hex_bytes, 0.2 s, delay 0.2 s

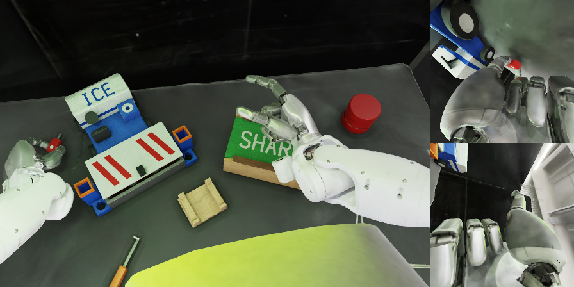R 58 584 383, -97 -6 25, -20 -38 -90, 95, tips -62 -41 198, -63 -157 198, -25 -78 96, -5 -80 91, 14 -87 81. L -402 764 366, 14 79 60, -98 2 20, 19, tips -44 80 194, -44 109 194, -26 76 99, -5 79 94, 13 84 83. Camera 784, 0 90 44, 100 0 0

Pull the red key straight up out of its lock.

80080080080080080000080080080080080080080080080080080080080080080080980880B800800800FFF800800800800800800800800800800800800800800800
